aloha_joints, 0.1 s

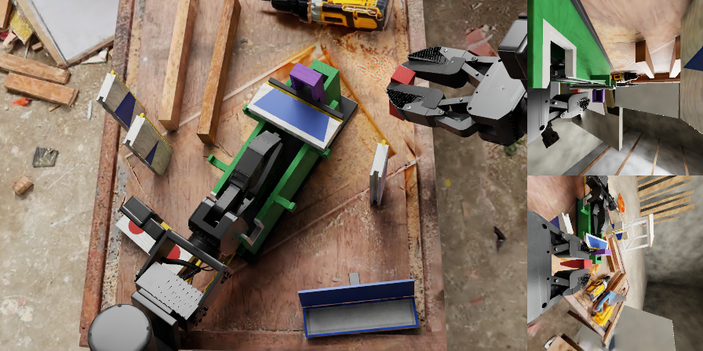R joints -13 -77 46 -114 -59 -2 1, 469 -218 163, 70 57 -42, 63 -77 0, 22. L joints -15 27 -46 -78 111 15 -23, 471 -34 90, 63 -78 -1, 0 -1 100, 23. Camera 141 -52 849, 36 5 -93, -29 -94 -17
[-0.265, 0.464, -0.798, -1.353, 1.945, 0.257, -0.406, 0.28, -0.230, -1.346, 0.802, -1.997, -1.038, -0.039, 0.019, 0.27]

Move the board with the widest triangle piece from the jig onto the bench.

[-0.267, 0.456, -0.798, -1.330, 1.940, 0.258, -0.427, 0.28, -0.230, -1.346, 0.802, -1.997, -1.038, -0.039, 0.019, 0.07]
